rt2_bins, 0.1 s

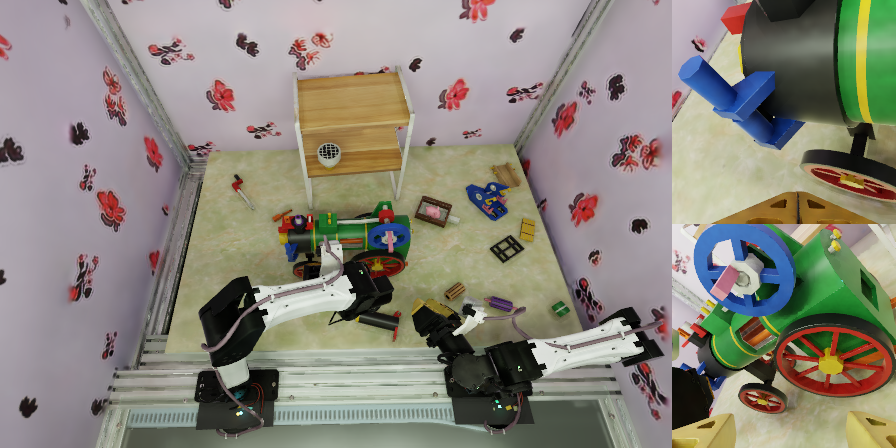R 134 -140 189, 90 42 -12, 22 -67 -71, 46. L 239 119 165, 71 51 -49, 32 -85 -42, 0. Camera -129 44 961, 53 1 -85, -1 -100 -2

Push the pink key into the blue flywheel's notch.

0 128 128 128 128 128 128 127 130 129 126 130 129 129 255
